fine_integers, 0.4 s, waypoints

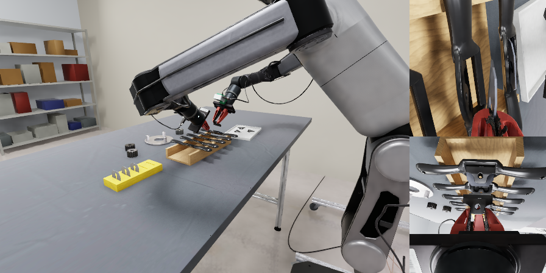R 379 -144 112, 19 70 -69, -98 16 -10, 22. L 387 -70 89, -8 -78 -62, -23 -60 77, 1. Camera -85 760 353, 48 -82 -30, -86 -51 0
37870,-14424,11201,-15917,18026,5745,2162,38713,-6959,8926,22255,-2996,381,128

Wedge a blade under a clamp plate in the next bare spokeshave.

37936,-14341,11045,-15904,18000,5750,496,38587,-7176,8838,22217,-3050,415,0
